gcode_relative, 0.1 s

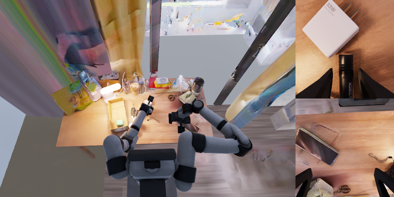R 305 -189 233, -2 0 -100, 4 100 0, 89. L 521 14 18, 43 -8 -90, -42 -90 -12, 36. Camera -153 10 1344, 51 0 -86, -3 -100 -2

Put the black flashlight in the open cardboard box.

T2 G91 G1 X0.6 Y0.7 Z-0.1 A0.0 B0.0 C0.0 S37.9
